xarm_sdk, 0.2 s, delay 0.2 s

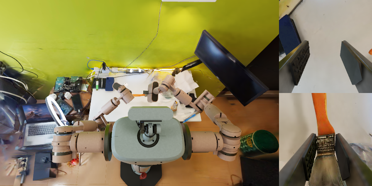R 468 -37 101, 34 28 -90, 94 -8 33, 26. L 501 158 117, 48 5 -88, -43 -86 -28, 46. Camera -160 49 1291, 47 -2 -88, -1 -100 2
right.set_servo_cartesian([467.8, -37.3, 101.1, 159.9, -16.7, 91.2])
right.set_gripper_position(268)
left.set_servo_cartesian([501.1, 158.0, 117.4, -162.1, -22.7, -33.9])
left.set_gripper_position(476)

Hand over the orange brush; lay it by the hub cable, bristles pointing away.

right.set_gripper_position(152)
left.set_servo_cartesian([469.3, 101.3, 131.8, -161.1, -11.9, -67.3])
left.set_gripper_position(480)
